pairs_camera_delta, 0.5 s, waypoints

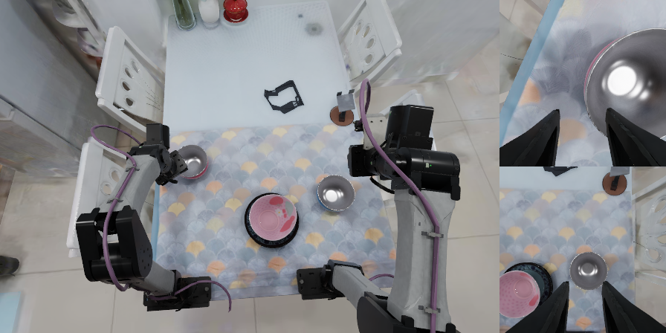R 263 -23 623, -1 -11 99, 100 -8 0, 30. L -253 17 857, -5 17 98, 82 -55 14, 42. Camera 885, -2 -36 -93

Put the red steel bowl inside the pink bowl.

R: position x=-2 y=+1 z=-1 rotation rx=-0.2 ry=-0.9 rz=-0.5 | L: position x=-3 y=-6 z=+27 rotation rx=+2.4 ry=+0.1 rz=-0.1 grip=+1
